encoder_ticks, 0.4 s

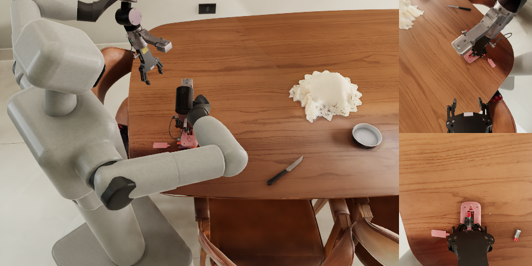R joints 76 17 -102 -88 113 48 -37, 403 49 39, 19 22 -96, 77 -64 0, 10. L joints -112 67 126 -100 -44 32 -54, 404 264 157, 8 -33 -94, -97 -25 0, 70. Camera -85 -644 1162, 37 46 -81, 78 -62 0
2911,2236,886,1050,3339,2599,1623,10,772,2813,3484,905,1552,2414,1436,70

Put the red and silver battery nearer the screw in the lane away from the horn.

2910,2234,884,1053,3337,2598,1624,25,772,2813,3484,905,1552,2414,1436,71
